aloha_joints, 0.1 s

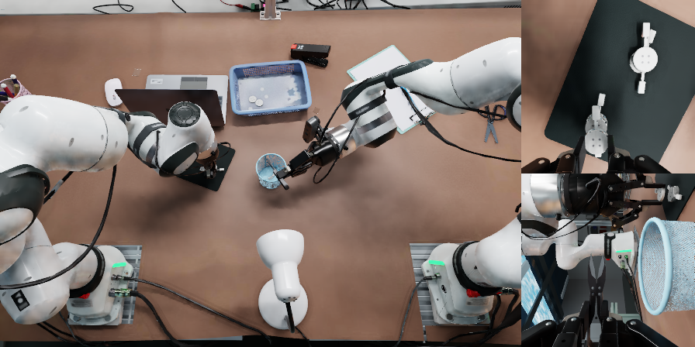R joints 4 38 32 -128 84 108 -71, 247 -15 155, -49 87 0, -1 0 -100, 17. L joints -55 11 9 -147 -5 160 -135, 317 199 47, 1 -2 -100, 100 5 1, 27. Camera -46 29 1028, 32 2 -95, -1 -100 -2
[-0.956, 0.199, 0.159, -2.566, -0.085, 2.796, -2.360, 0.30, 0.075, 0.657, 0.554, -2.238, 1.468, 1.886, -1.236, 0.19]

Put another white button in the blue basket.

[-0.939, 0.182, 0.138, -2.523, -0.048, 2.718, -2.169, 0.00, 0.075, 0.657, 0.554, -2.238, 1.468, 1.886, -1.236, 0.19]
